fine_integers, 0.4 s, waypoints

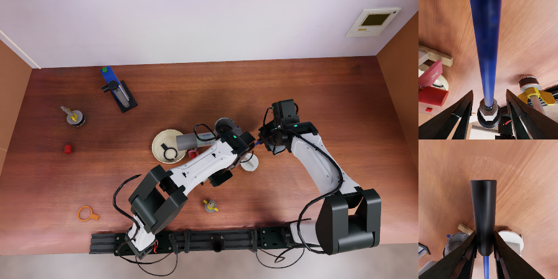R 332 -187 101, 30 16 -94, -80 -49 -34, 22. L 212 20 82, -8 31 -95, -85 -52 -10, 50. Camera 37 15 903, 35 0 -94, -4 -100 -1
33222,-18744,10138,-24712,13956,-2731,2184,21194,1968,8176,-25353,13863,3221,4981

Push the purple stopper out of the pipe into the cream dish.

32344,-19082,8955,-24886,14169,-2281,1076,21877,852,12185,-25707,14593,2353,5028
